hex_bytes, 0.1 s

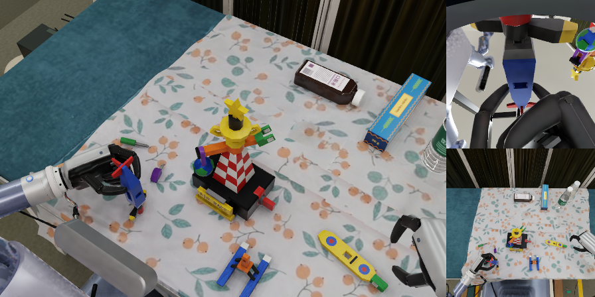R 258 653 264, -59 76 27, 7 -28 96, 33, tips -37 67 129, -36 121 136, -33 84 80, -50 84 71, -68 90 65. L -165 714 420, 68 -50 -53, 60 -4 80, 23, tips 46 68 129, 50 115 135, 39 83 79, 54 84 68, 70 91 59. Camera 822, 0 82 57, 100 0 0

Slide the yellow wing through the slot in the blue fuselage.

8008008008008008009B680080080080080080080080080080080080080080080081E7FE7EB800800800FFF800800800800800800800800800800800800800800800
